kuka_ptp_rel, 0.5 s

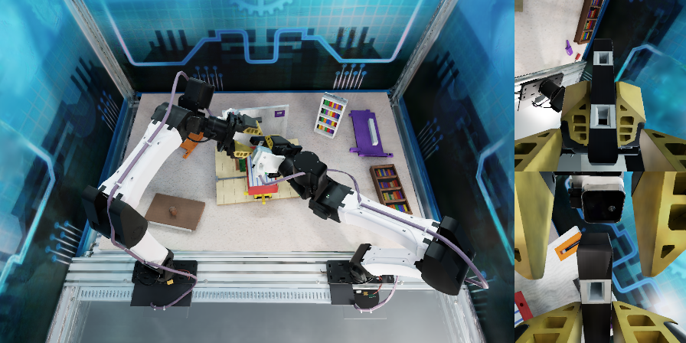R joints 51 69 46 16 18 -53, 293 -18 300, 83 55 -11, 39 -42 82, 16. L joints -25 93 94 -54 58 -67, 280 16 322, -8 -90 -43, 40 -42 81, 51. Camera -152 -7 942, 48 2 -88, 0 -100 -2

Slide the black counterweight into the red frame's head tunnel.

R: GRIP(0.0)
L: PTP_REL {A1 0.00, A2 0.03, A3 -0.07, A4 0.12, A5 -0.05, A6 -0.01}
L: GRIP(51.1)
